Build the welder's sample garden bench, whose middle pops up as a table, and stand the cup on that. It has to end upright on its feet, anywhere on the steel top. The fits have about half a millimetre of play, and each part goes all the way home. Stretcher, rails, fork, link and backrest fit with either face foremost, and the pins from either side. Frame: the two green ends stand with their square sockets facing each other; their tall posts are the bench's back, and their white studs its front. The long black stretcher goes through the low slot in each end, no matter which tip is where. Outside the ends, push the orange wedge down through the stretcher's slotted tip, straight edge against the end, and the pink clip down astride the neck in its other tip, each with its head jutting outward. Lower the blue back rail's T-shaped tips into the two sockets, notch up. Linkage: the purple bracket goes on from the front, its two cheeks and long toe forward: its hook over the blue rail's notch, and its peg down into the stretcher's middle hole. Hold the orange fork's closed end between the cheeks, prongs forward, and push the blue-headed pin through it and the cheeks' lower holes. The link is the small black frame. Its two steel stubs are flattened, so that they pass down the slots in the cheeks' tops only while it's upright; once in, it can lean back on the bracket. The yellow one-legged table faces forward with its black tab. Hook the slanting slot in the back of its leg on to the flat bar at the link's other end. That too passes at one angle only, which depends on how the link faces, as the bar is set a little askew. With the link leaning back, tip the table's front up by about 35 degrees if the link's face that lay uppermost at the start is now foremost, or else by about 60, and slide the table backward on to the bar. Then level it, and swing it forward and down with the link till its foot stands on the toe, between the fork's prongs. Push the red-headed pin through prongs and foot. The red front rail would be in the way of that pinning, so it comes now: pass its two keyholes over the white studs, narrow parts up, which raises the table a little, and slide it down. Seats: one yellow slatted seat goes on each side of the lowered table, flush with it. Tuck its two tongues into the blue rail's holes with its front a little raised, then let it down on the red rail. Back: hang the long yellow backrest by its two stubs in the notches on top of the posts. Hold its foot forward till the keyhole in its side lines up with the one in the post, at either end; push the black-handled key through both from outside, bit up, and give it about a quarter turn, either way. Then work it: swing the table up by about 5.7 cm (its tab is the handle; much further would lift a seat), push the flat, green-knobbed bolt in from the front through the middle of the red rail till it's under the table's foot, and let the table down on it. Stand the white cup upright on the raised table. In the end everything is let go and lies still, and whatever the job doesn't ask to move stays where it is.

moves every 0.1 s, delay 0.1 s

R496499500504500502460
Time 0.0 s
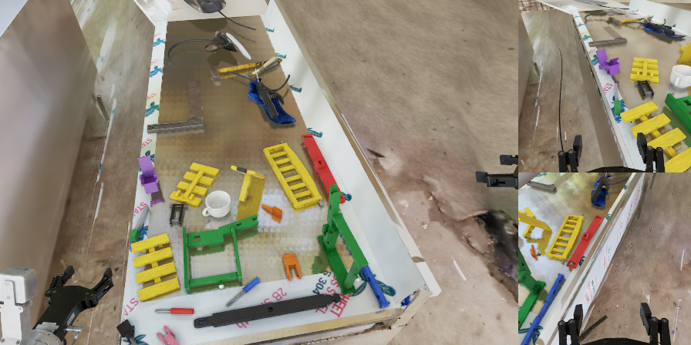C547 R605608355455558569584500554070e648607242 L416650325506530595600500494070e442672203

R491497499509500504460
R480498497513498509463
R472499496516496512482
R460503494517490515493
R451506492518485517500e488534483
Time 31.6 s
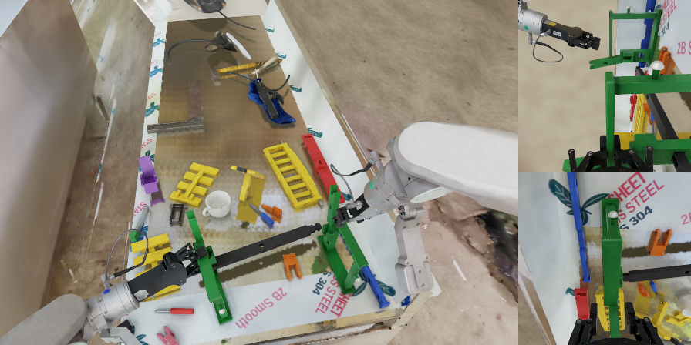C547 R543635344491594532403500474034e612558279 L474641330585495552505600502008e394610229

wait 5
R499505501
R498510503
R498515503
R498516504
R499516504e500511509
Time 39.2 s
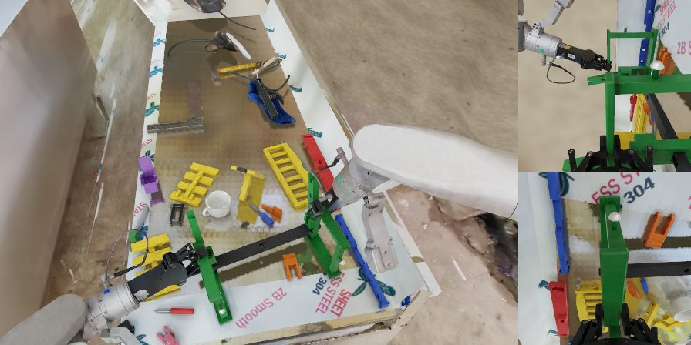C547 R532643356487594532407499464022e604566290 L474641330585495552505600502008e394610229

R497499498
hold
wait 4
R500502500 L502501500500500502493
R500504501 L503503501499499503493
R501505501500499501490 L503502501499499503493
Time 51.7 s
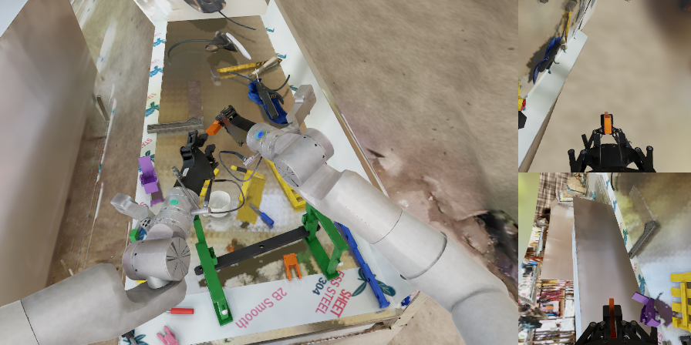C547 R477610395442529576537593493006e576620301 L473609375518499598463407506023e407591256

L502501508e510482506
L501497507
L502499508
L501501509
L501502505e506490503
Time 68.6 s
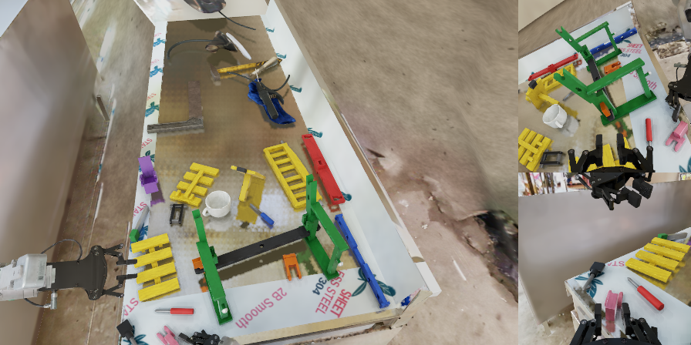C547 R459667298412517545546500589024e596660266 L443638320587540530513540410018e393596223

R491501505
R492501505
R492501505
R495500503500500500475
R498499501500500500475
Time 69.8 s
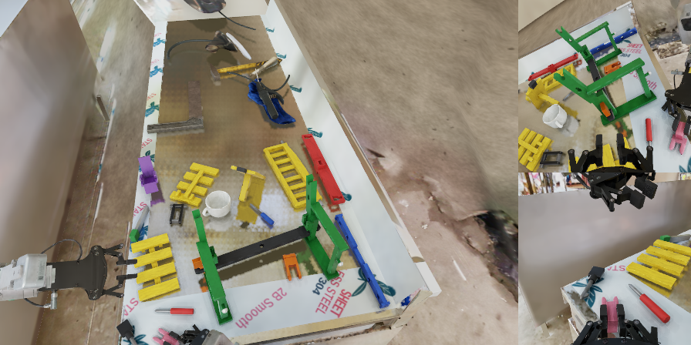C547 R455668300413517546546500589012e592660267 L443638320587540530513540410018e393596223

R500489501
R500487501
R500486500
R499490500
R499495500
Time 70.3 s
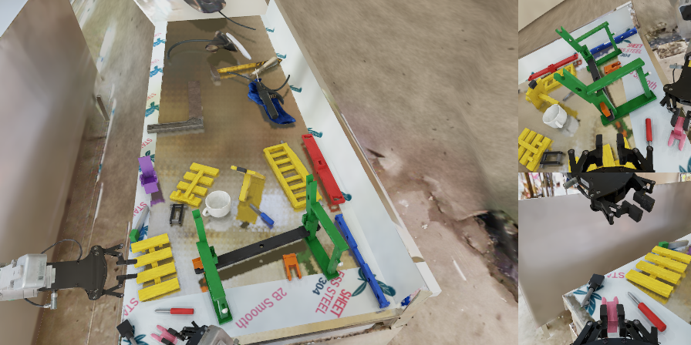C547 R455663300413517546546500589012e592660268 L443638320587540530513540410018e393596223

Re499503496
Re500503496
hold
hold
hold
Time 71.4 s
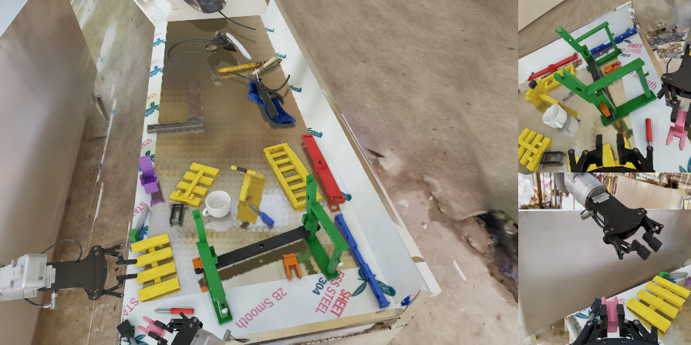C547 R451650299410508542541484590012e589657274 L443638320587540530513540410018e393596223

R487447496530493498490
R490452499532494496490e493474528
R494459506534497495490e496471527
R496463512535500494490
R500468521537503493490
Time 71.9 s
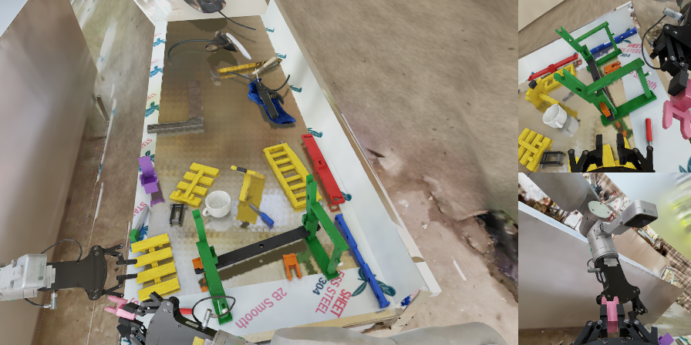C547 R446628298406493534531441574012e586646286 L443638320587540530513540410018e393596223

R503470528537505493490
R506472535536507493490
R509470539536508493490
R512467543536510494490
R515464545536511495490e511465510
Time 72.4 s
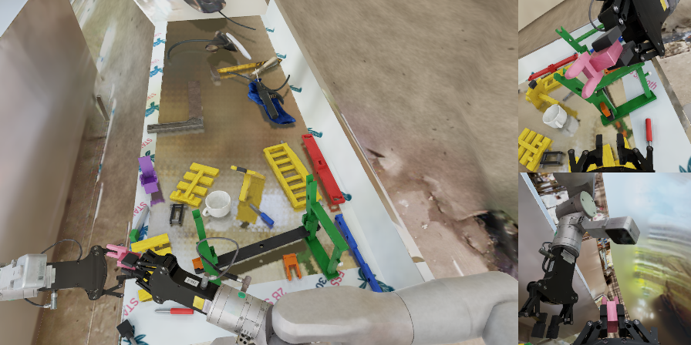C547 R448611313408480534525404513012e588624299 L443638320587540530513540410018e393596223

R518462545536511495490e513466506
R521461546535511495490
R524457544536511495490
R526454542536511495490
R528453539535511495490
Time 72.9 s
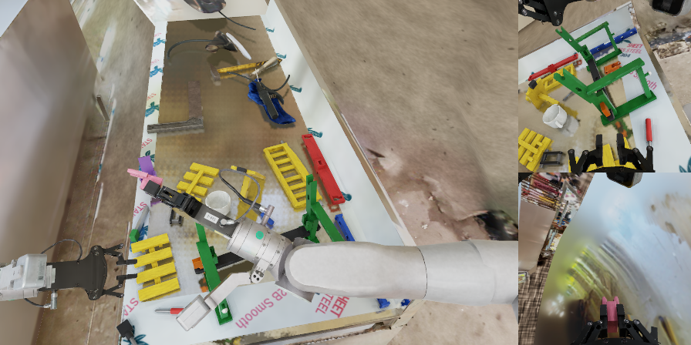C547 R456593332412467533515413453012e593608302 L443638320587540530513540410018e393596223

R530453536535511494490
R532455533536510493490
R534456531536510492490e516476493
R536462529534510490490e517478491
R537465527533509490490
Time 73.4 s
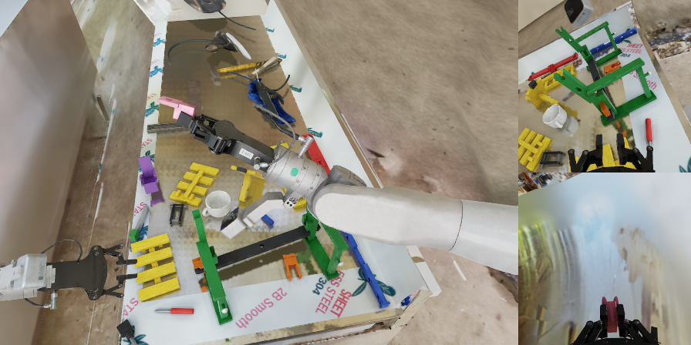C547 R472570348411459521494465407012e601591299 L443638320587540530513540410018e393596223

R538472527533509487490
R538479527532509484490
R541490528530509480490
R542498529528508478490
R545511532524508474490
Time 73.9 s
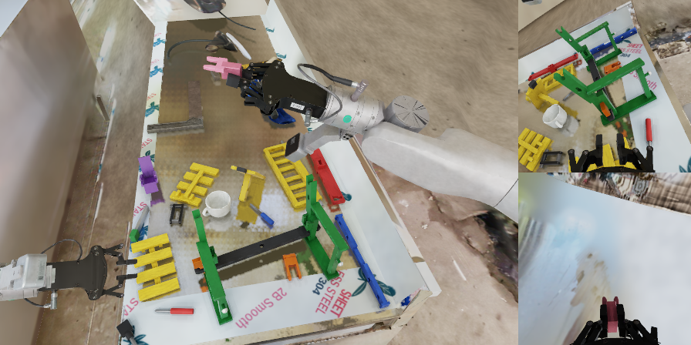C547 R487562359404474513482520404012e607581295 L443638320587540530513540410018e393596223

R546521534521508472490
R547531533515507471490
R546538531510506471490
R543544526505505471490e498494498
R540548522502505472490e496496500
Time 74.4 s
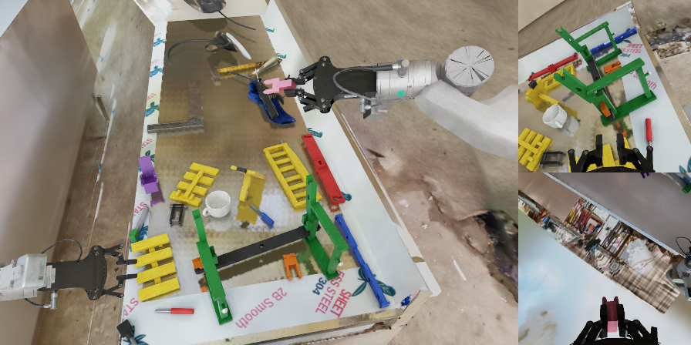C547 R510577374404520520495558418012e609572290 L443638320587540530513540410018e393596223

R536550516499504474490
R535556511496503474490
R532557504493502474490
R530559500491502474490
R524560493489501475490
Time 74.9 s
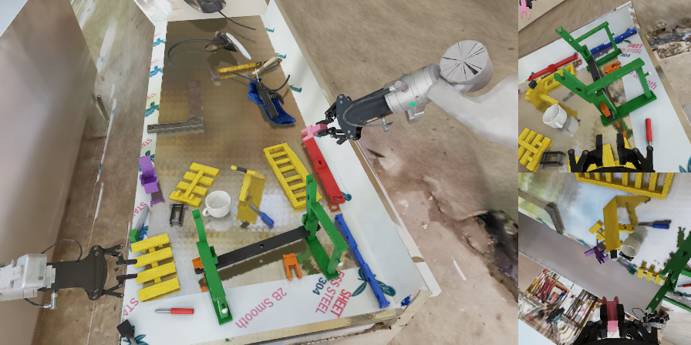C547 R531609380430568522521548415012e604570292 L443638320587540530513540410018e393596223

R521562487487500476490
R515560481486499477490
R512557478486499479490
R505549477488499483490
R502544476489499485490
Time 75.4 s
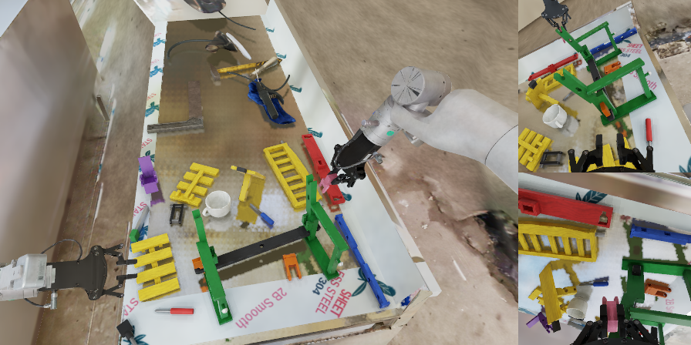C547 R540638372464593502535516408012e593571296 L443638320587540530513540410018e393596223

R498534478491498488490
R496528480493498491490
R491518487496499495490
R487511491
R491505496
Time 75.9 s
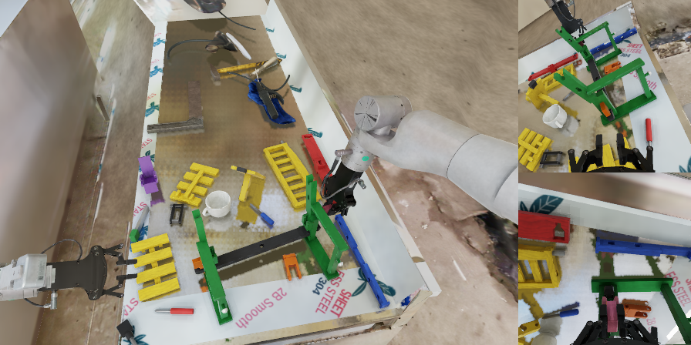C547 R538652363479597491538499407012e586574299 L443638320587540530513540410018e393596223

R497502498
hold
hold
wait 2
R499500501500501500490
R499501502500502500490
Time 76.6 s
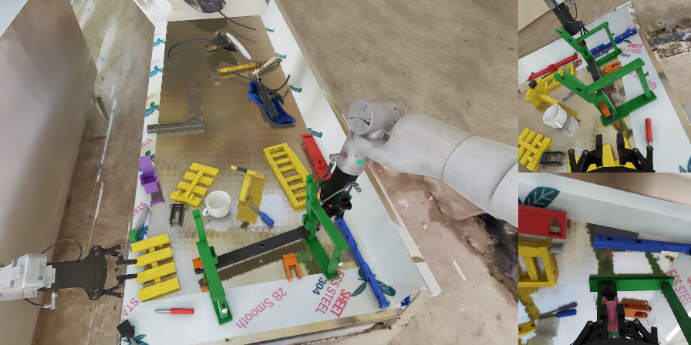C547 R536653362480597490538499408012e585574299 L443638320587540530513540410018e393596223

R498501501
R496502500
R495502499
R495502498
R497502499
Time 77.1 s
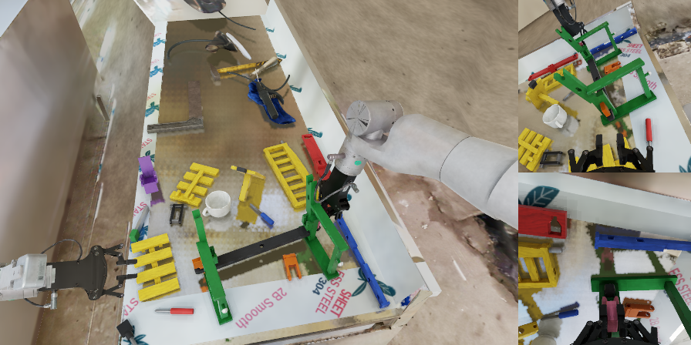C547 R535654362480597491536499407012e585574299 L443638320587540530513540410018e393596223

R498503499
R499504499
R499504499
R499504499
R500505499e504505501
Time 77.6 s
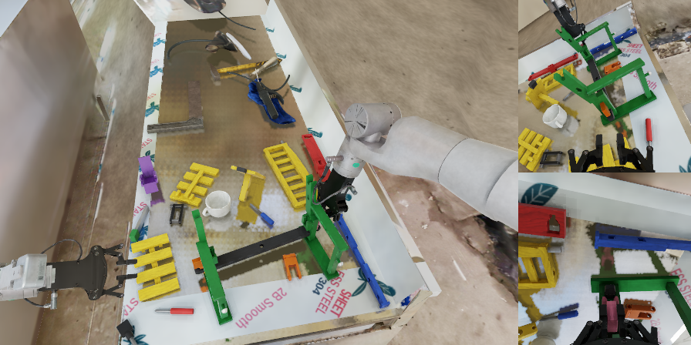C547 R535655362479597491537499407012e585574299 L443638320587540530513540410018e393596223

R500506499e504506502
R500507499
R500507499
R500507500
R500507500
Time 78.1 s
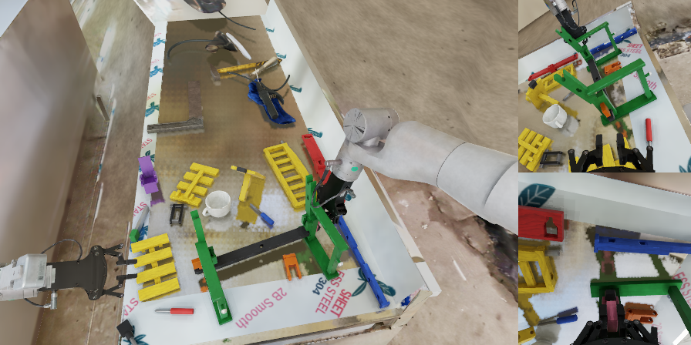C547 R535658362479597491536499407012e586576300 L443638320587540530513540410018e393596223

R500508500
R500505500
R500502500
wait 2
R501501500500500500520
R501501500500500500520
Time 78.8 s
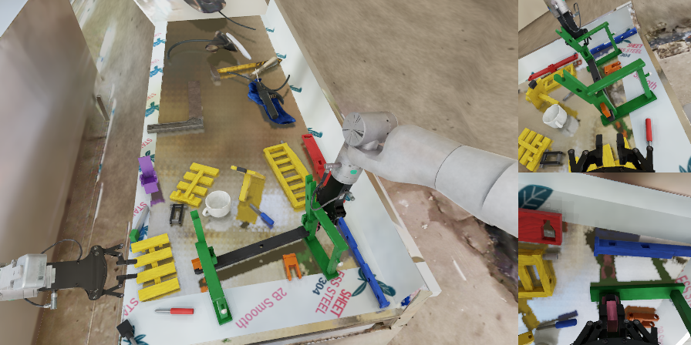C547 R535659362479597490536499407013e586577300 L443638320587540530513540410018e393596223

R500501500500500500516
hold
hold
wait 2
R508498503
R516496507
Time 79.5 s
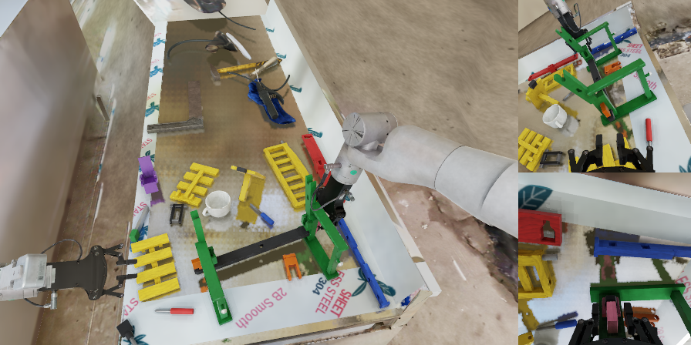C547 R535660362479597490537499407030e586577300 L443638320587540530513540410018e393596223

R524494506500507501491
R527494503501514501491
R521492493501523502494
R513490485502530503500
R511490479502533503500
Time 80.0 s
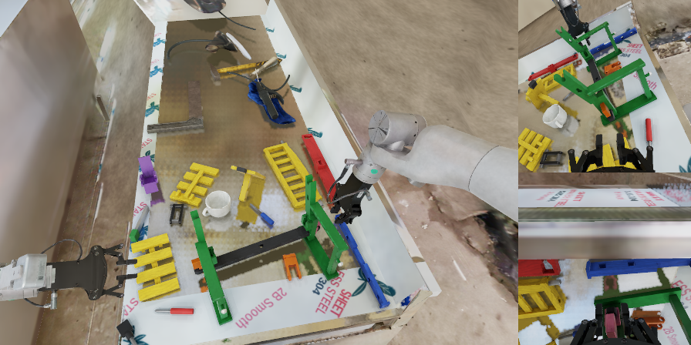C547 R545658362476597498511501401022e597574296 L443638320587540530513540410018e393596223

R511489477502534503500
R510489476502535503500e546507477
R510490475501535503500e543517479
R509493475500530503500
R509495477500525502500
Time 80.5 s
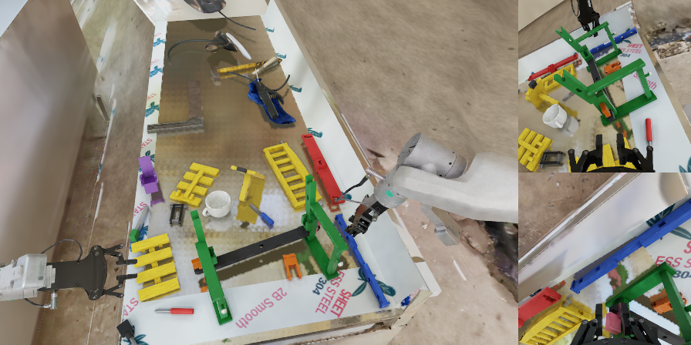C547 R550653353477596519449505414022e618573286 L443638320587540530513540410018e393596223

R508495480501523502500
R508495481501523502500e510485483
R509493481502527502500e506475482
R512491482502529500500
R511495483501525500500
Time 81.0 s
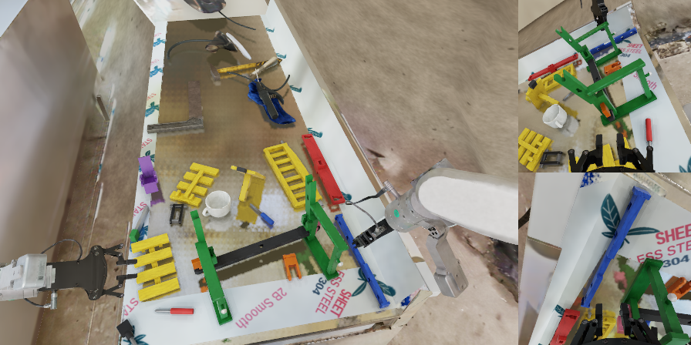C547 R554651343484594529416502447022e625573279 L443638320587540530513540410018e393596223

R510501486501524500500
R506514493501516500500e503508502
R503523500500508499500e501517509
R500526501498504500500
R499522503
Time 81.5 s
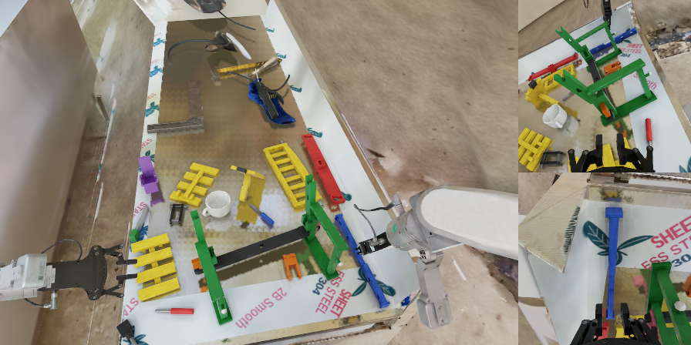C547 R557656340494594534403503475022e625572278 L443638320587540530513540410018e393596223

R498512502
R499505500
hold
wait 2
R499506501
R498511503
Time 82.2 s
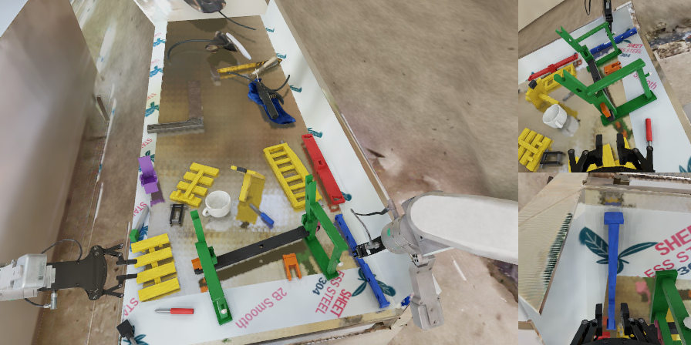C547 R557660341495594534403503475022e624574280 L443638320587540530513540410018e393596223

R498514503
R498515503
R499513502e500510505
R500511502e501511504
R500510502
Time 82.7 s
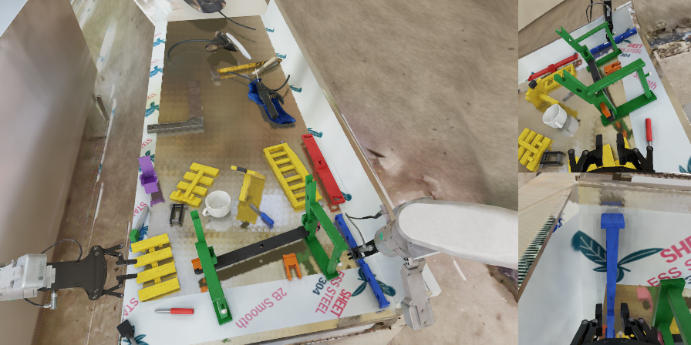C547 R556666343495594534403503475022e623577283 L443638320587540530513540410018e393596223

R500510502
R499509502
R499509502
R500505501500499501478
R500503500499499501478
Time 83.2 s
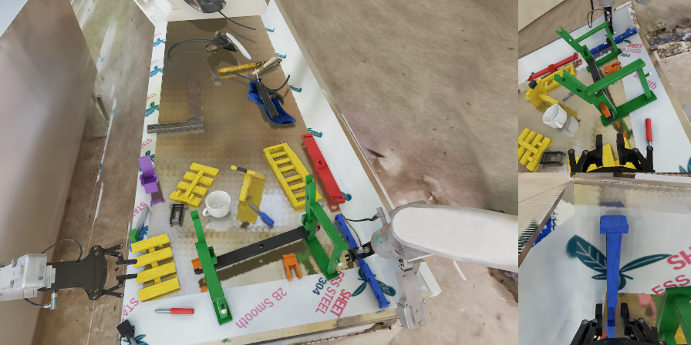C547 R556670344494594534403503475022e622579284 L443638320587540530513540410018e393596223

R501501499499500500489
R501501499500501500491
R501501499500500500491
R500501499499500500491
R501498499
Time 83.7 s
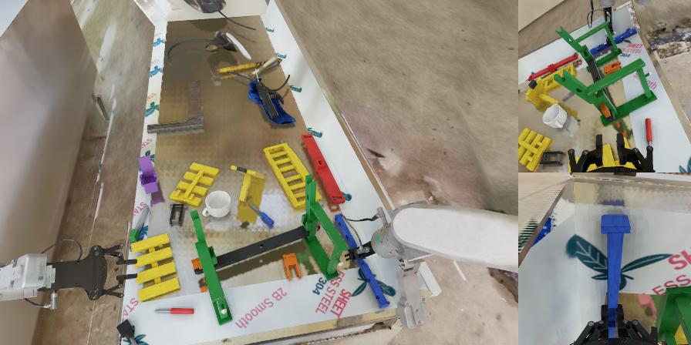C547 R555670345493594534403502475009e622579284 L443638320587540530513540410018e393596223

R501494499
R500489500
R499485501
R499482502
R499480502
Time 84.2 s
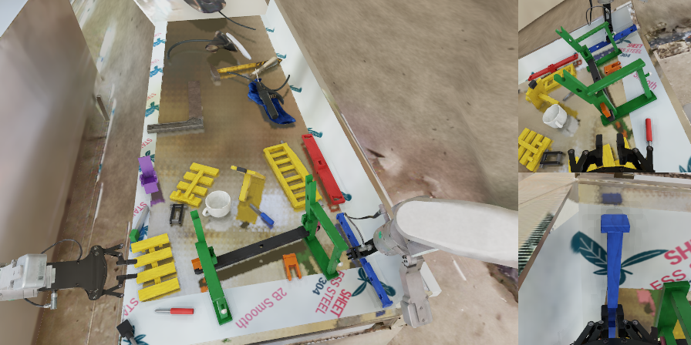C547 R556667344494595532403502475009e623578283 L443638320587540530513540410018e393596223

R499486502
R499493502
R499498501
R499498501
hold
hold
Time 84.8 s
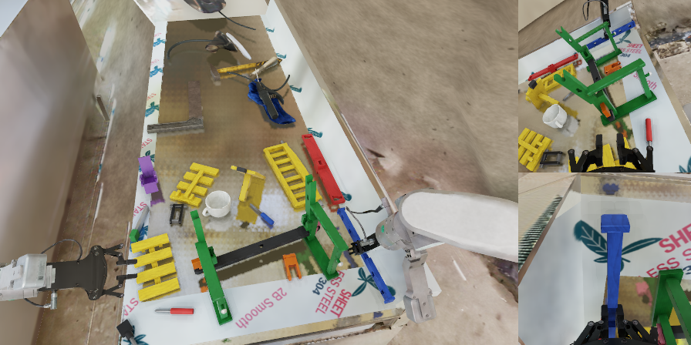C547 R556663344494594533403502475009e623576282 L443638320587540530513540410018e393596223

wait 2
R500492500
R500485499
R499473505501499501491
R498467509502498502491
R495461522506495504491
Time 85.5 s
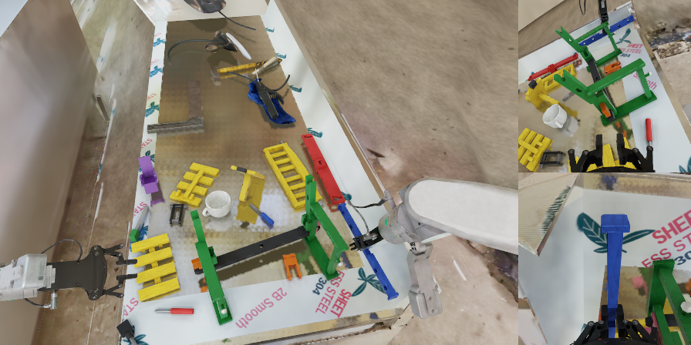C547 R555656344493594532404502473009e624575281 L443638320587540530513540410018e393596223

R492459530508491506491
R486459535510488507491e503508501
R480460536510485508491e500511506
R472464530508482508491
R469465526508480506491
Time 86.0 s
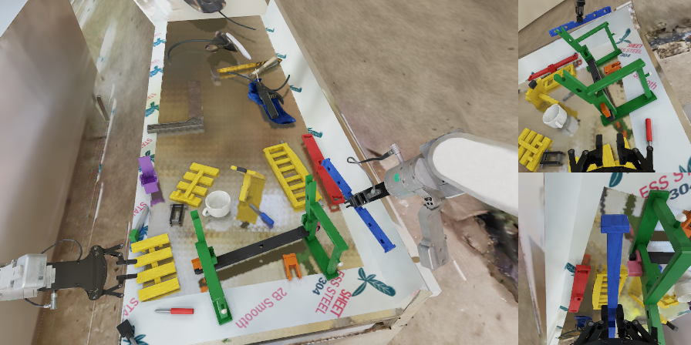C547 R547635360473586543412497452009e624575281 L443638320587540530513540410018e393596223

R462468517507477504491
R459472510505475502491
R455479499502474499491
R452484490500474496491e463476514
R450492481498474492491e454467511
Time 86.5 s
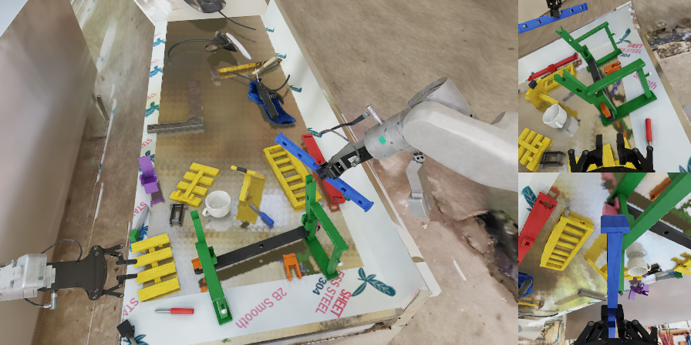C547 R527620364452582533443499418009e613574288 L443638320587540530513540410018e393596223

R452496477498474488491
R452504473496477487491
R454511470495480486491
R463526476496486488491
R472539483498491491491e463500506
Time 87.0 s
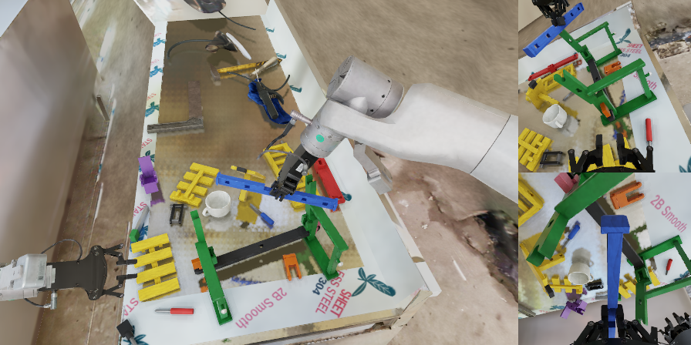C547 R504622351461592507480499402009e589563293 L443638320587540530513540410018e393596223

R487547491498496495491e483508507
R497547496499499497491
R501541498
R501536497
R501527498
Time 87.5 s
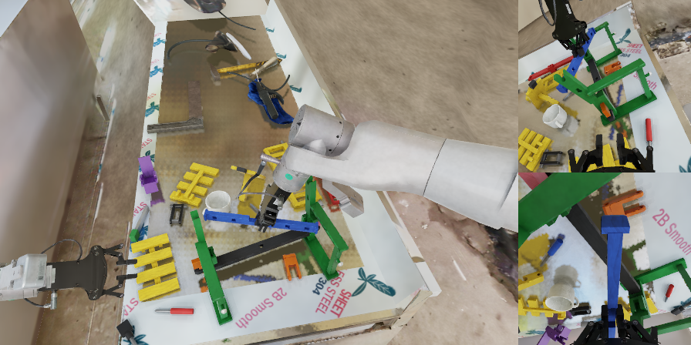C547 R498641348467594505485500401009e581567297 L443638320587540530513540410018e393596223

R501522498
R500512499
R500505499e499498499
Re499496498
hold
